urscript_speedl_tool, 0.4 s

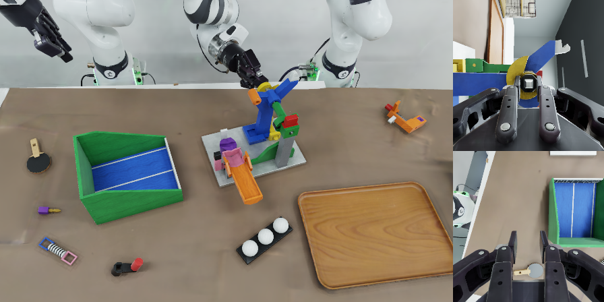R -365 557 672, 32 94 11, 33 0 -95, 30. L 122 725 753, 58 -1 -81, 1 -100 2, 25. Camera 896, 2 82 58, 100 -2 0

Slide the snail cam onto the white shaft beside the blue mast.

speedl(in_tool([0.000, 0.000, 0.000, 0.00, 0.00, 0.00]), a=5) # right
rq_move(168) # right
speedl(in_tool([-0.002, -0.001, -0.001, -0.04, 0.06, -0.02]), a=5) # left
rq_move(255) # left
